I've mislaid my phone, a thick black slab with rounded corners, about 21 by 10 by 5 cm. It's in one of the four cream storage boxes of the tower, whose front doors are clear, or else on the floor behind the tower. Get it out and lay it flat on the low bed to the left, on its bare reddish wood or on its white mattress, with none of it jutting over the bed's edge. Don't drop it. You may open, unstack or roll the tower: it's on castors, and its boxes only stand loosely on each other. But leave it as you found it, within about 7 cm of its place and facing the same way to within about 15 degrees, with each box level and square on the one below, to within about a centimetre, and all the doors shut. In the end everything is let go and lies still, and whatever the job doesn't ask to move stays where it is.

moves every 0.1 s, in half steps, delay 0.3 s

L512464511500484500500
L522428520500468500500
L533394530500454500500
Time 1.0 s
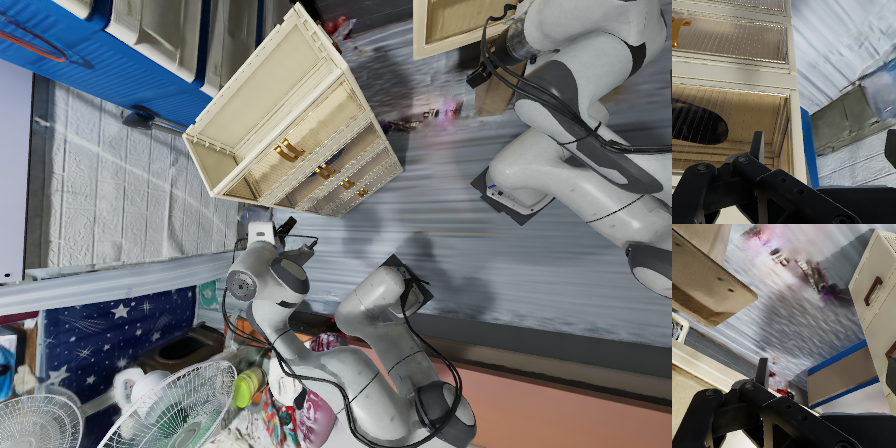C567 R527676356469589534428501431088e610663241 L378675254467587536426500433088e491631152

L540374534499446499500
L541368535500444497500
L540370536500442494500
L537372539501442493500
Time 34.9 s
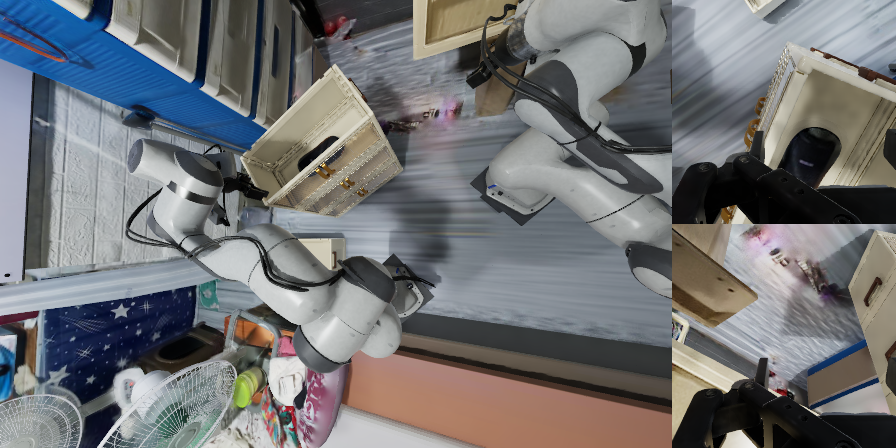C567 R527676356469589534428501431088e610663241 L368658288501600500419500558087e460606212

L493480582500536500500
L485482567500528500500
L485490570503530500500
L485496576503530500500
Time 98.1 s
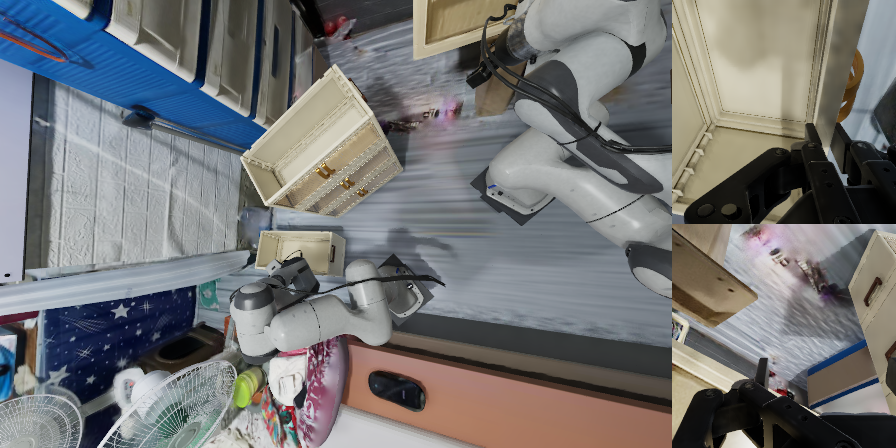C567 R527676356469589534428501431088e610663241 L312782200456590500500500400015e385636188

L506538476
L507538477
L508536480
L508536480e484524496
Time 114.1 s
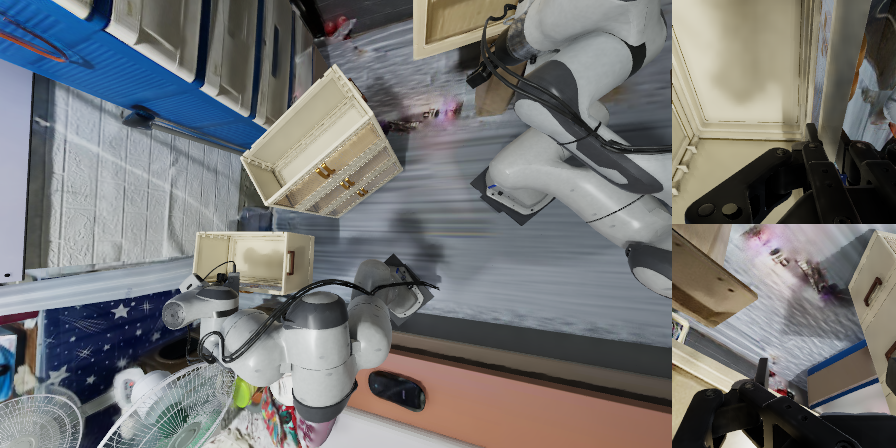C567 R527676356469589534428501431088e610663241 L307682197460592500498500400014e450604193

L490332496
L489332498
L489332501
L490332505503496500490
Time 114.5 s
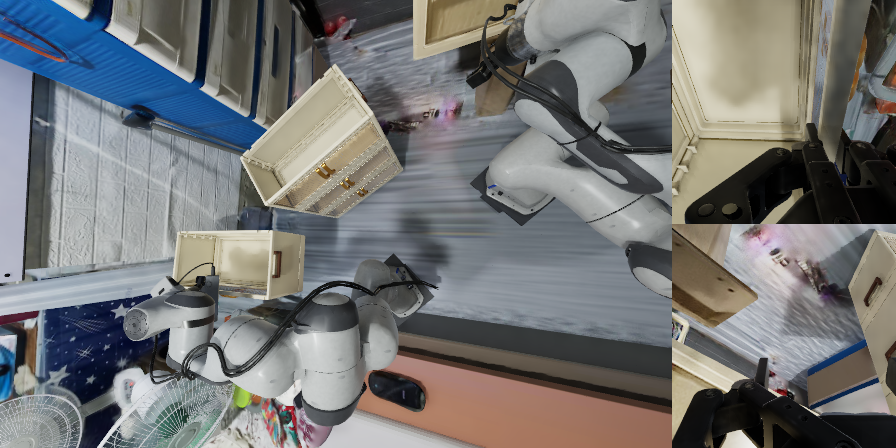C567 R527676356469589534428501431088e610663241 L307663197460592500499499400014e454604193

L496336516503494500490
L500342527504494498490
L512354543504492498490
L520366556504490498490
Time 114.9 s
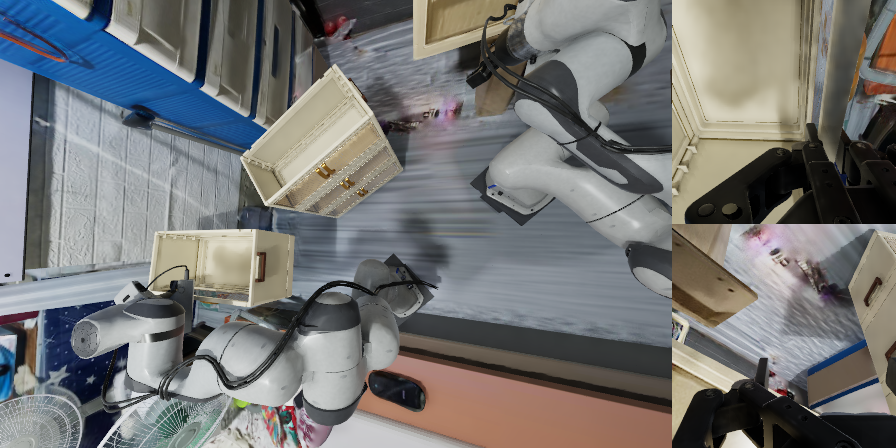C567 R527676356469589534428501431088e610663241 L309641197459591499500499400014e455604194

L524394563503490500490
L527416565503490500490
L527436562504490501490
L535452562504488501490
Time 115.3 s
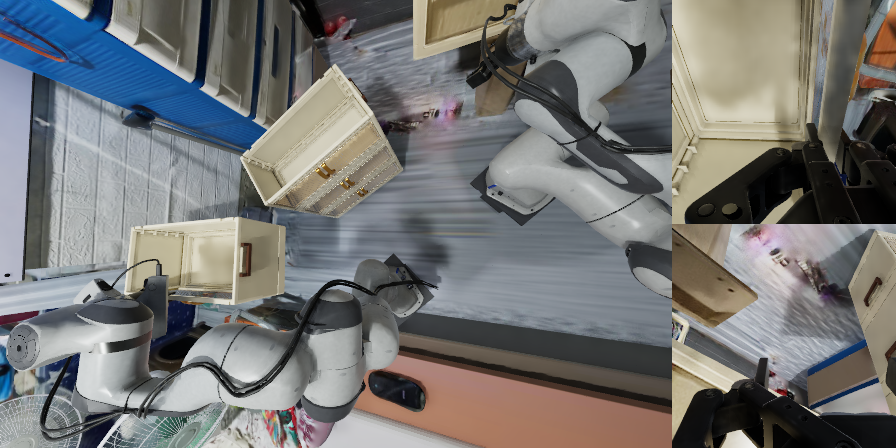C567 R527676356469589534428501431088e610663241 L316621204460592498504499400014e455604195

L541460565504488501490
L545464563504490501490
L548472566504490501490
L548478566506490503490
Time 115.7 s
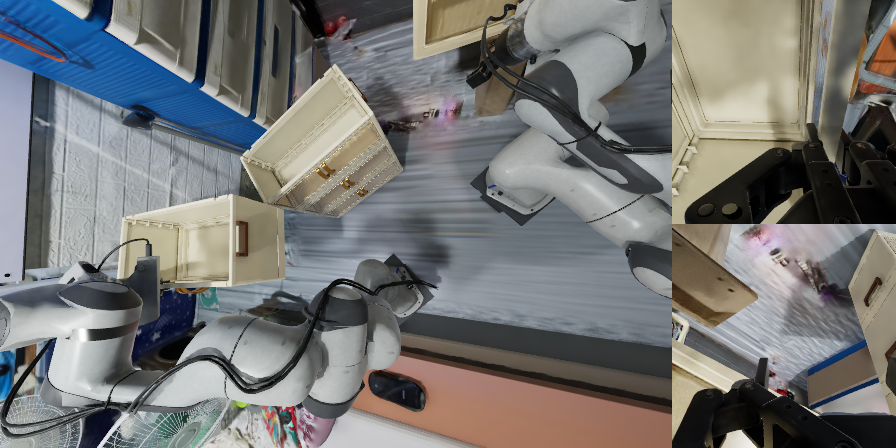C567 R527676356469589534428501431088e610663241 L323614214460592495509499400014e456604197

L547484564506490503490
L548490566506490503490
L548492566506490503490
L547492564506490503490
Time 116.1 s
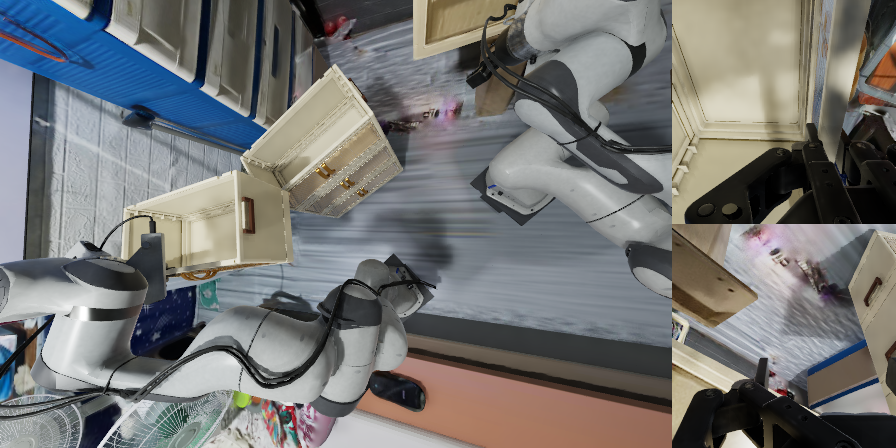C567 R527676356469589534428501431088e610663241 L333612224461592493515499401014e461605198

L547490564504490504490
L548488566504490504490
L545486563504490504490e508502494
L547486564506490503490e505502494
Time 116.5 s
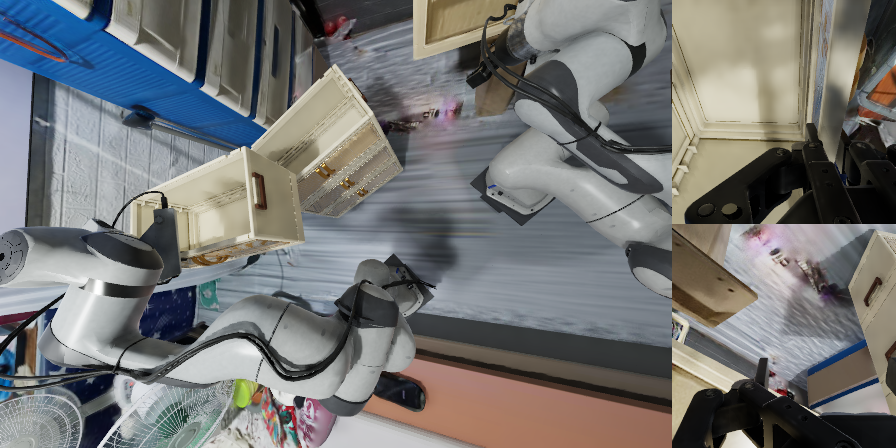C567 R527676356469589534428501431088e610663241 L343613234462592491521500402014e466606199

L544484564507490504490
L540484563507490504490
L540482566507490504490
L541482567507490504490
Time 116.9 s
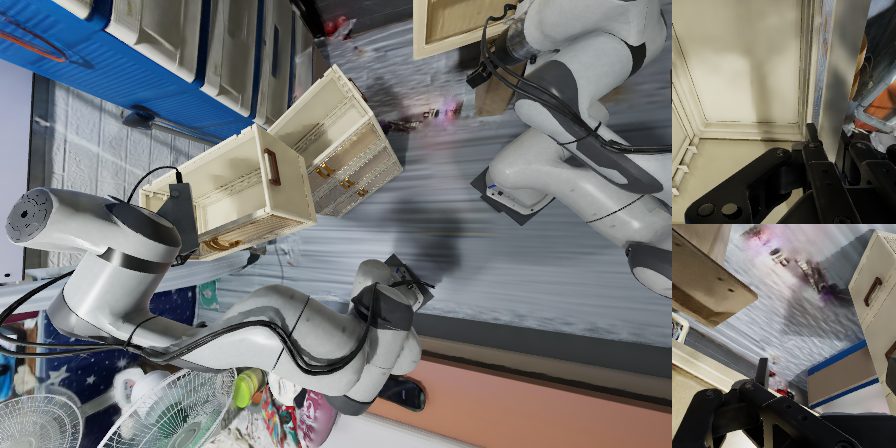C567 R527676356469589534428501431088e610663241 L353613245462592489527499404014e470607199

L540480566507492504490
L540478569509492502490
L540474569509492502490
L537472569509492502490
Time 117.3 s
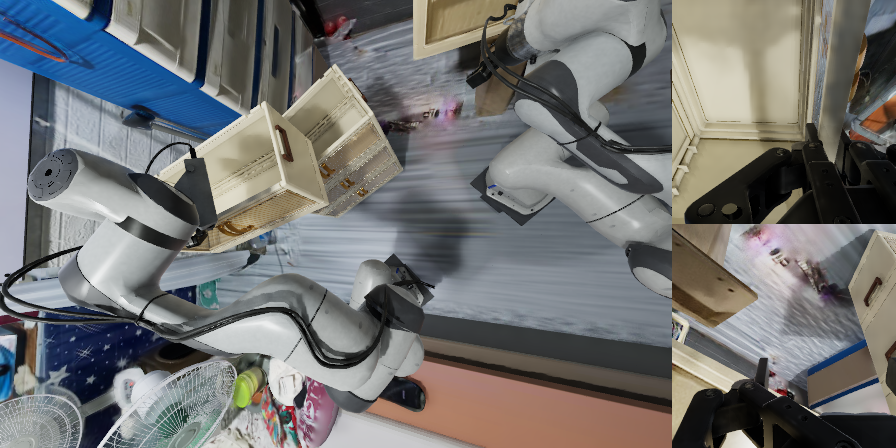C567 R527676356469589534428501431088e610663241 L363615255462591486533499406014e473608200

L537468572510492501490
L537466575510492501490
L535466575511492499490
L533466579511492499490
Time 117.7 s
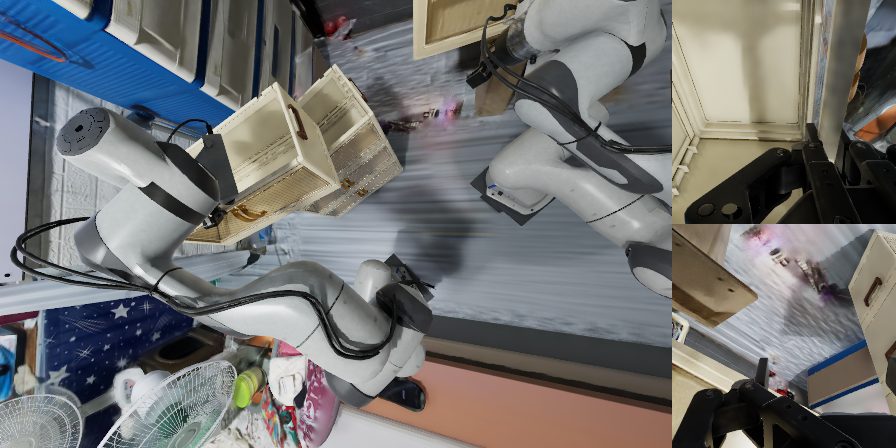C567 R527676356469589534428501431088e610663241 L373616264462591483538499408014e475608201

L531466582513492498490
L525466580513494498490
L524464581513494498490
L524464581513492498490
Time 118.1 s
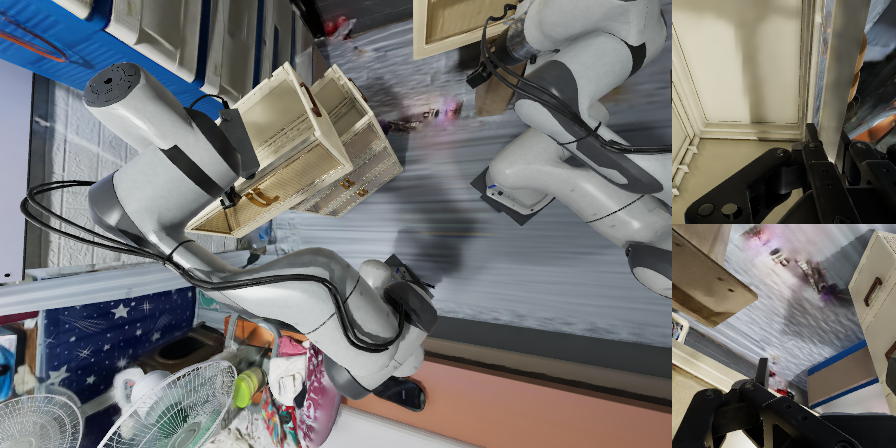C567 R527676356469589534428501431088e610663241 L385617274462590481544499410014e475609203

L521462578513492498490
L513464574511492499490
L502462566511494499490
L491462557510496498490
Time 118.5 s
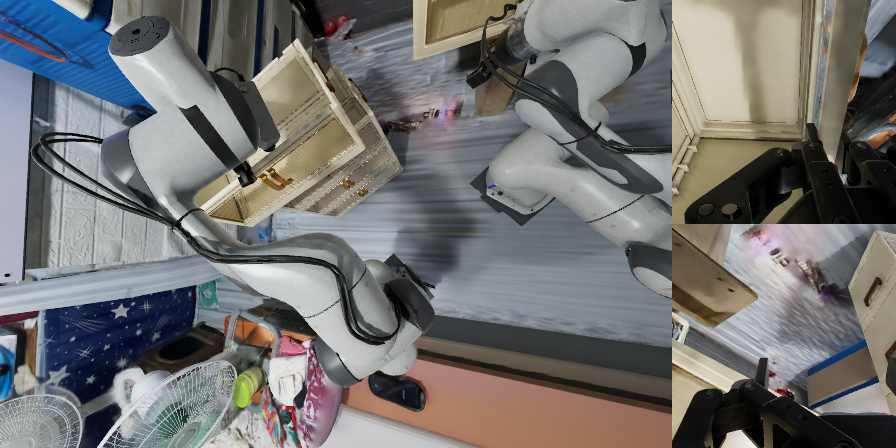C567 R527676356469589534428501431088e610663241 L395618284463590480548500412014e473608207

L484462547511496497490
L475462537511498497490
L472462531511498497490
L472462528511500497490
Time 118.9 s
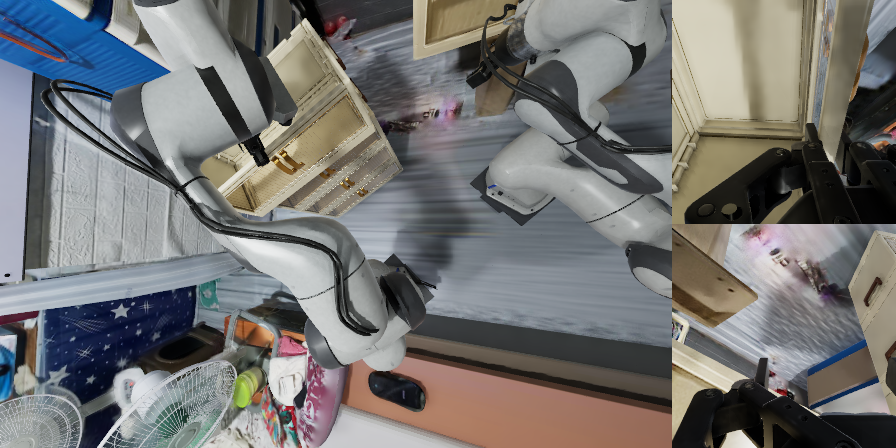C567 R527676356469589534428501431088e610663241 L402619293462590478552501414015e468607210

L474462528511500497490
L477464528511502497490
L477466528513502495490
L479468526513502495490
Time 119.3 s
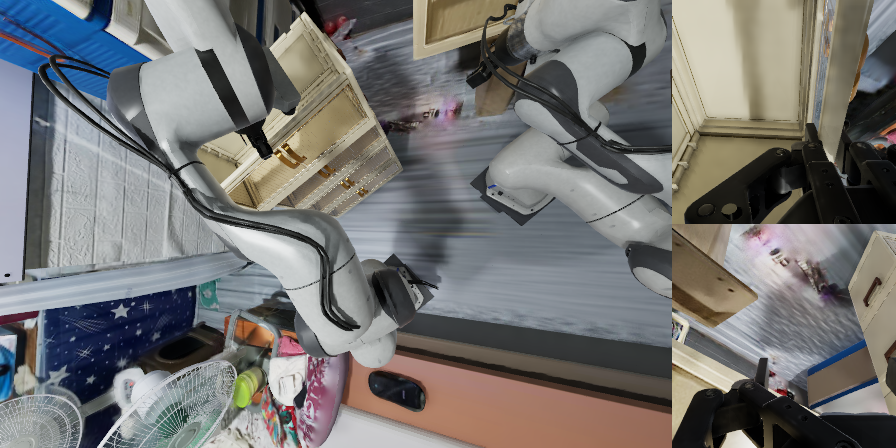C567 R527676356469589534428501431088e610663241 L404619297463590477554501416015e464607213

L476466524513502495490
L473466518513504495490
L468464514511504497490
L465464509511504497490
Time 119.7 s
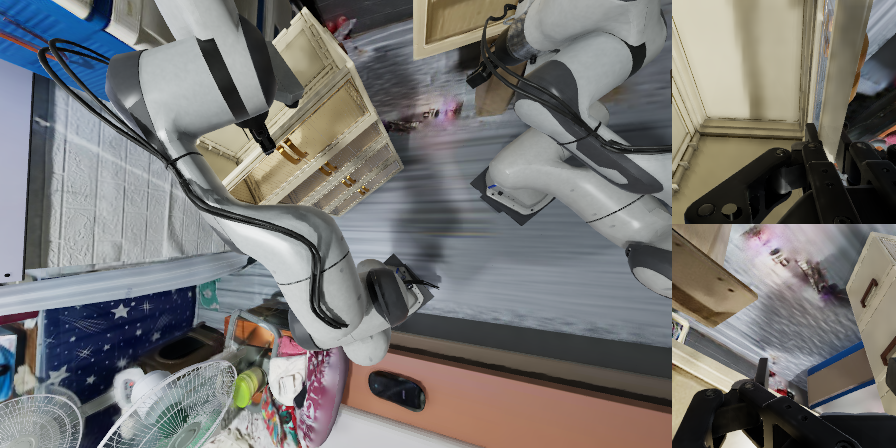C567 R527676356469589534428501431088e610663241 L405619299463590477555502417015e461607214

L465462509511504497490
L465464509511504497490
L465464509511504497490
L466464507511504497490
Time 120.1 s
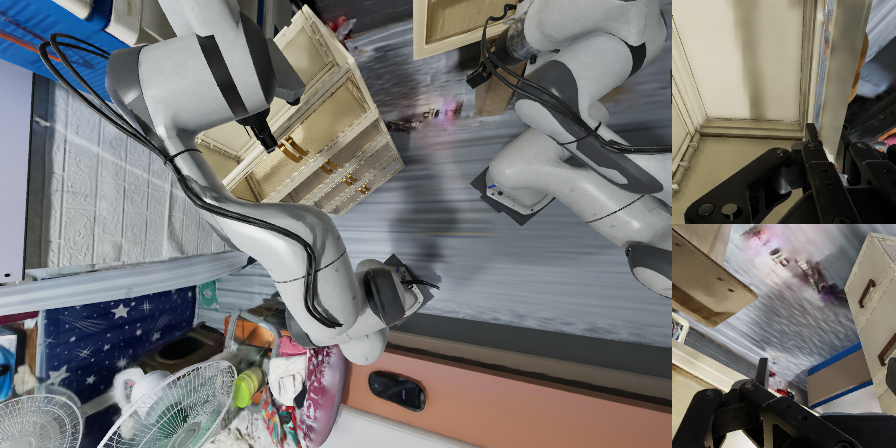C567 R527676356469589534428501431088e610663241 L406620300463590477555502417015e460607215

L473466505510504498490
L483472504506504500490
L496480502
L506490500
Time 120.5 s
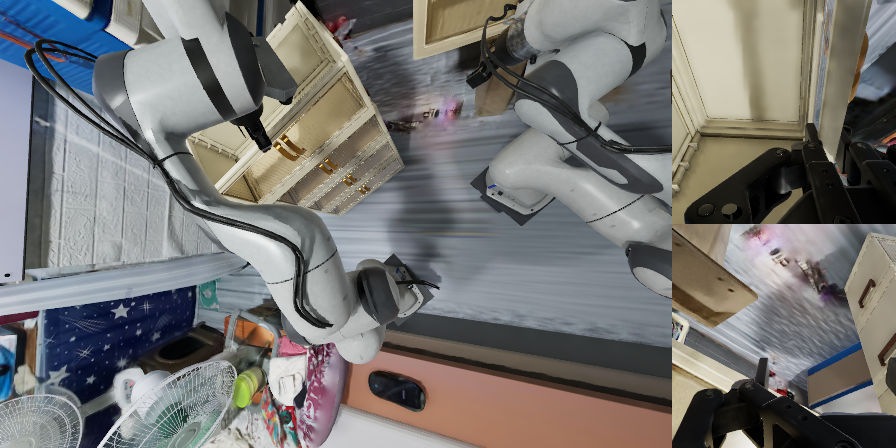C567 R527676356469589534428501431088e610663241 L403618301465591480555503417015e457606215

L513498498
L511504497
L506504497
L498504496
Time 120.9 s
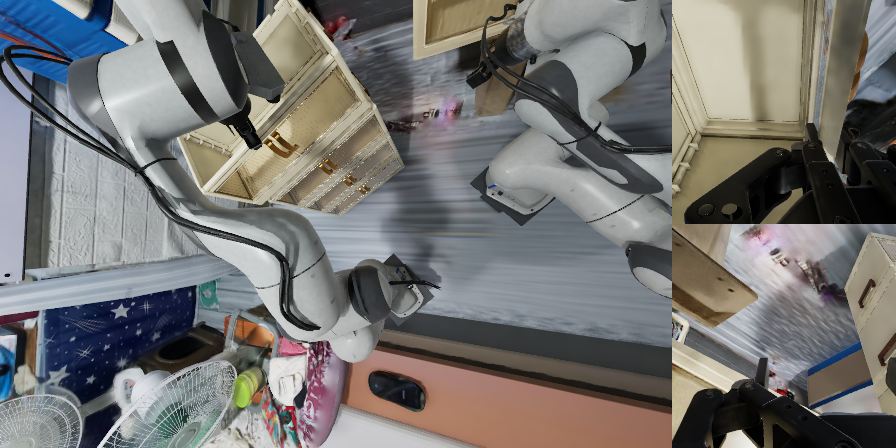C567 R527676356469589534428501431088e610663241 L401614302465592483554505416015e454606215

L496504496
L496502496
L496502496
L497502497
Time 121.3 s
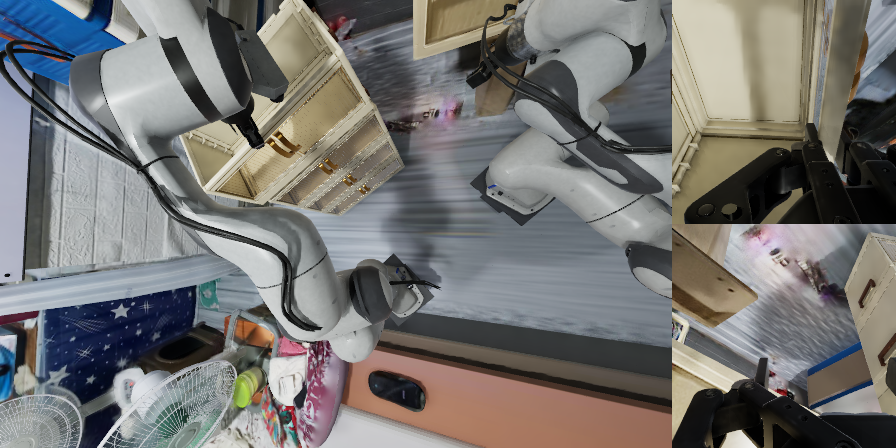C567 R527676356469589534428501431088e610663241 L402615301465592483553504416015e455606216

L497502497
hold
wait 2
L499500504
L500500506
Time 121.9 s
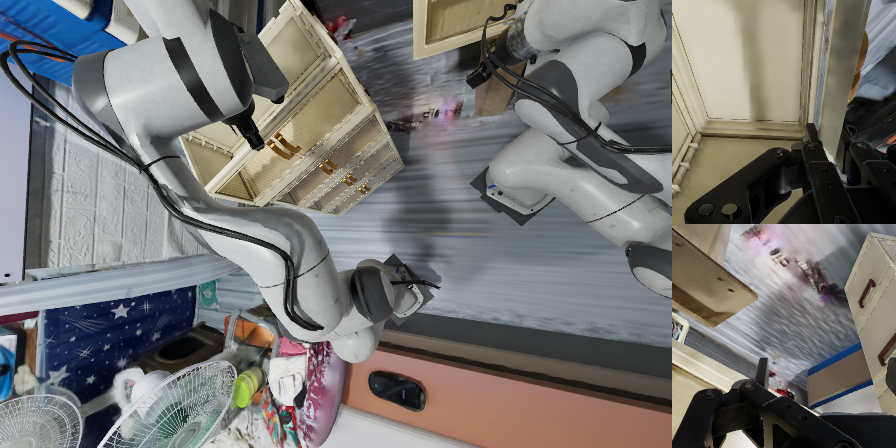C567 R527676356469589534428501431088e610663241 L402615301464592481554504416015e455606215

L499500504
L499500504
hold
hold
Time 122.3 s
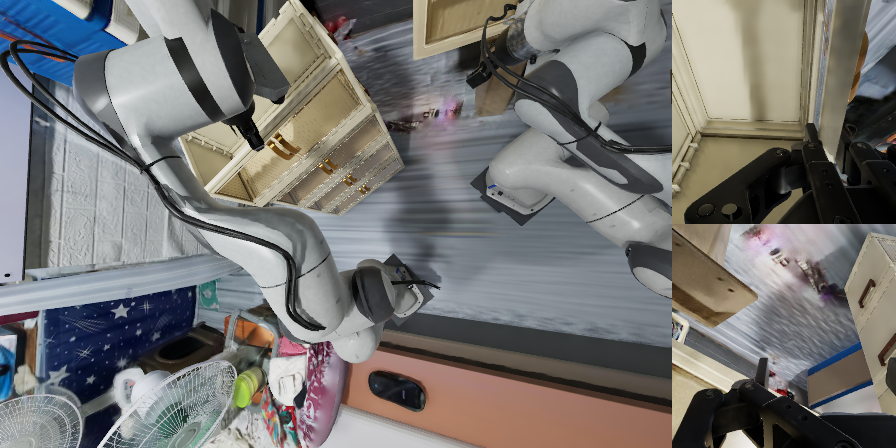C567 R527676356469589534428501431088e610663241 L402615301464591481554504416015e456606215

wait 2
L503504508
L505506515
L507506522
L508508527501498501490
L507504522
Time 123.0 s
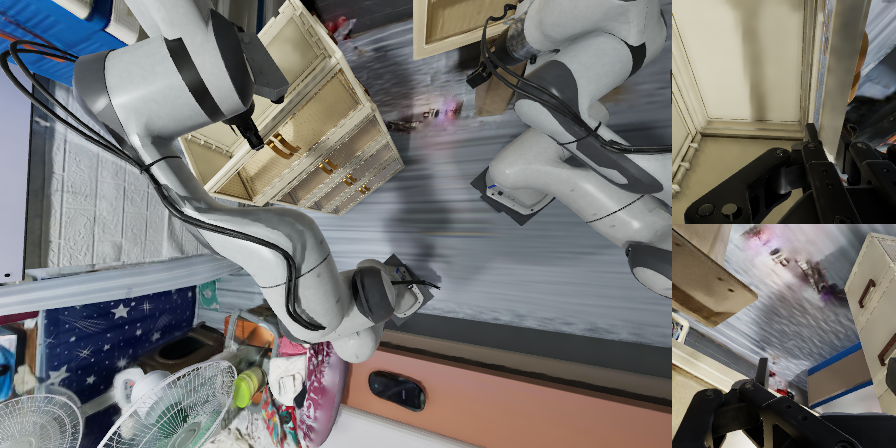C567 R527676356469589534428501431088e610663241 L402615301464591482554504416015e455606215

L507502520504496498490e452502511
L505500518504496498490
L505500515504496498490
L508504515503496497490
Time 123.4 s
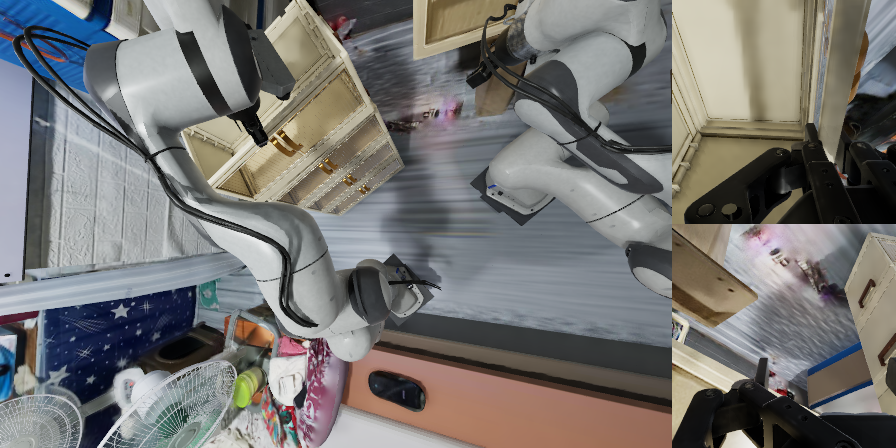C567 R527676356469589534428501431088e610663241 L402617304462591481553504415015e454606216

L509506511501496496490
L510506509
L510502507
L512500505
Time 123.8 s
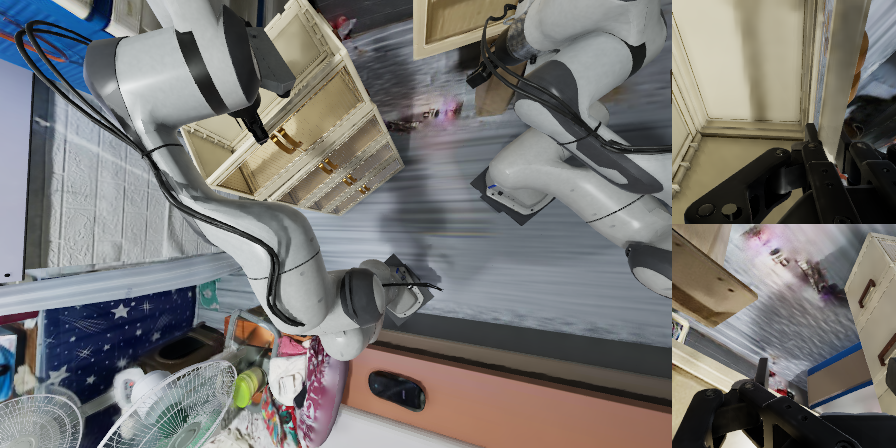C567 R527676356469589534428501431088e610663241 L402617305462591482553505415015e451606216

L511498502
L511496502
L511496502
L511496502
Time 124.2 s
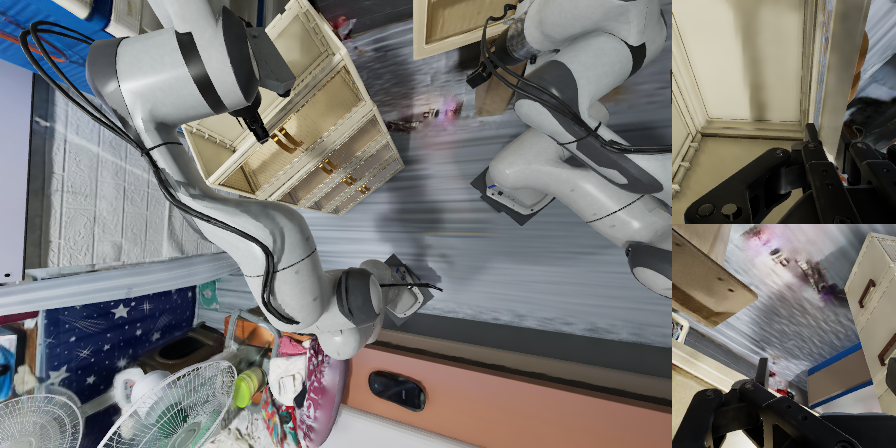C567 R527676356469589534428501431088e610663241 L402618306463591482553505415015e449606217

L511496502
L509498502
L504500501
hold
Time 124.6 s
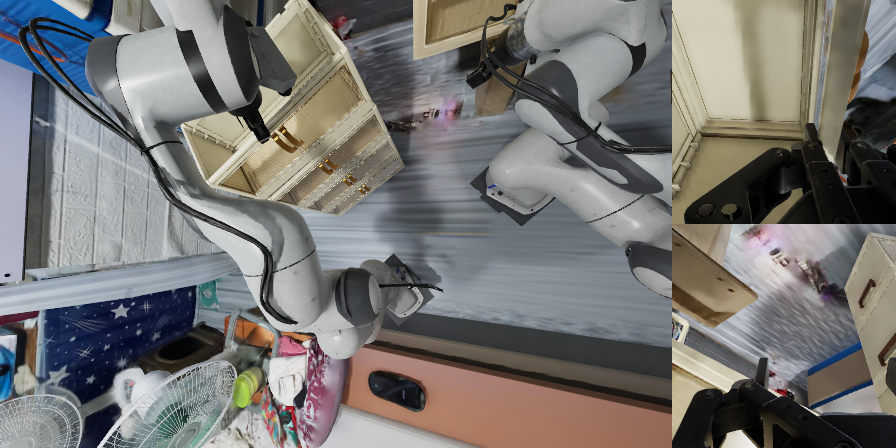C567 R527676356469589534428501431088e610663241 L402618306463591482554505416015e449606217

hold
hold
hold
hold
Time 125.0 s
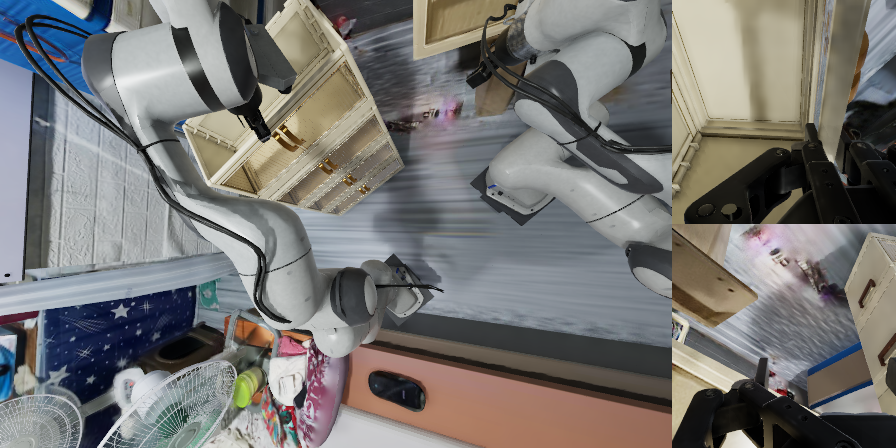C567 R527676356469589534428501431088e610663241 L403618307464591482554505416015e447607217

hold
hold
hold
hold
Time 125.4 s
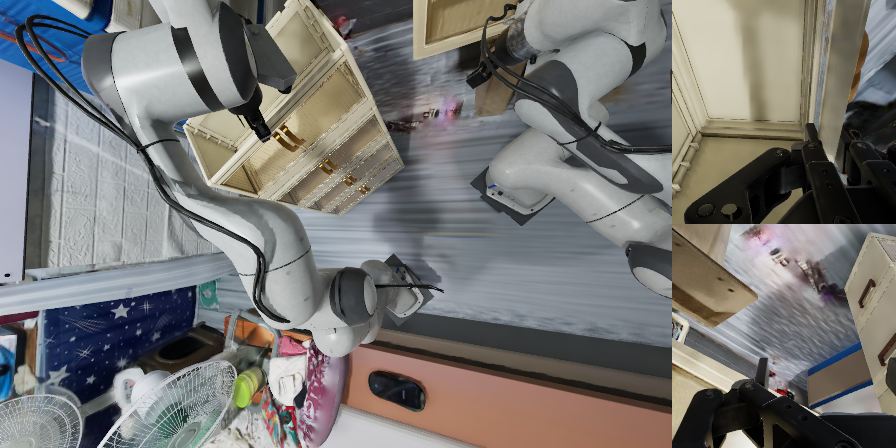C567 R527676356469589534428501431088e610663241 L403618307464592482554505416015e447607218

L498502496
L498504496500498503490
L498506496
L497510494502498504490
L497514494
L496518496
L496518496503500503490
L494518495
